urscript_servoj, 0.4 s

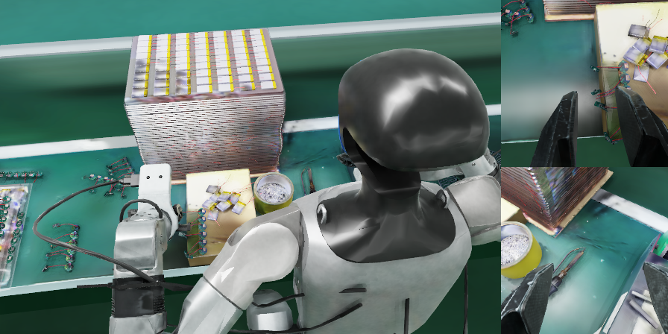R joints -19 -42 -3 -52 98 73 -45, 252 -83 153, 70 44 -56, 54 -84 2, 66. L joints 48 52 76 -47 -86 73 -5, 154 289 139, 66 -5 -75, -6 -100 1, 25. Camera -217 184 723, 61 -8 -79, -12 -99 0
servoj([-0.3257, -0.7380, -0.0581, -0.9046, 1.7119, 1.2718, -0.7878]) # right
rq_move(50) # right
servoj([0.8358, 0.9101, 1.3229, -0.8240, -1.5062, 1.2713, -0.0917]) # left
rq_move(176) # left

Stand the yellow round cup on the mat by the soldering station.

servoj([-0.7963, -0.2870, 0.8334, -0.4453, 1.8661, 0.7739, -1.6125]) # right
rq_move(149) # right
servoj([0.8777, 0.9233, 1.3279, -0.8191, -1.5037, 1.2298, -0.0951]) # left
rq_move(177) # left
